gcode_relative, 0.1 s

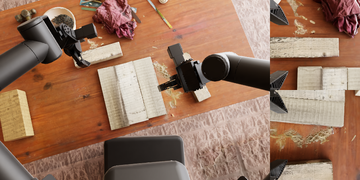R 387 -130 65, 7 13 -99, 35 -93 -10, 108. L 527 257 68, 6 -20 -98, -96 -27 0, 108. Camera 207 0 945, 17 4 -98, 1 -100 -4

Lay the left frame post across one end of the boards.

T1 G91 G1 X0.9 Y-14.3 Z0.4 A-0.1 B-0.9 C0.4 S108.0
T2 G91 G1 X0.0 Y0.0 Z0.0 A0.0 B0.0 C0.0 S108.0
